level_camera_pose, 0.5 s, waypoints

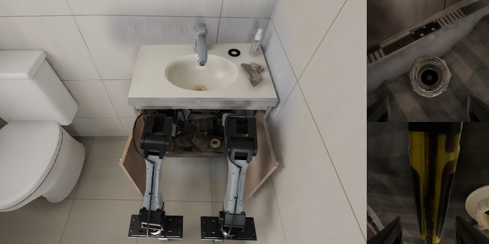R 157 936 593, -15 93 34, -15 32 -94, 49. L -3 932 652, 42 66 62, 83 -1 -55, 71. Camera 1293, -2 82 57, 100 2 0
R539734398485593534485532406049 L499733413542566562583499445071

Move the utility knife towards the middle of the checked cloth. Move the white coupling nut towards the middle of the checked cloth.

R540737399480594528485525404043 L502734419542566562583499445070
